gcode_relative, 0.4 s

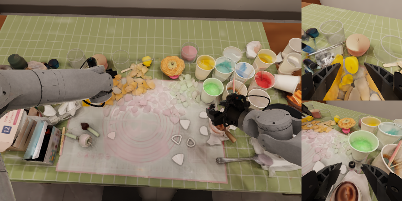R 431 -218 57, 60 35 -72, 51 -86 0, 56. L 573 250 29, 60 25 -76, 38 -93 0, 63. Camera 119 14 748, 44 1 -90, 3 -100 0

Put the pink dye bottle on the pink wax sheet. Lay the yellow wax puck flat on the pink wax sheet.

T1 G91 G1 X7.4 Y3.6 Z-8.9 A0.0 B-0.2 C-0.3 S34.9
T2 G91 G1 X7.8 Y2.2 Z-10.5 A0.0 B0.1 C-0.2 S62.5
